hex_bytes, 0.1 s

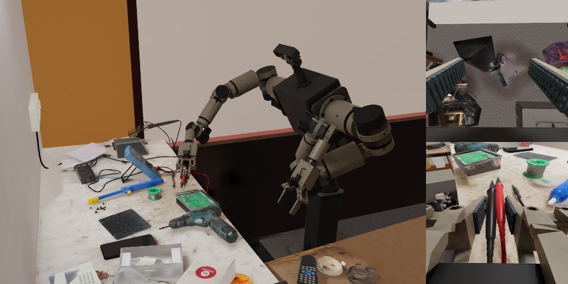R -122 762 1666, -4 41 -91, -100 1 5, 24. L 258 739 1328, -48 85 -21, -35 3 94, 76. Camera 788, 0 34 94, 100 0 0

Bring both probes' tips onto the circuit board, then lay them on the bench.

8D07B682F7B47A0826FFF800800800800800800000
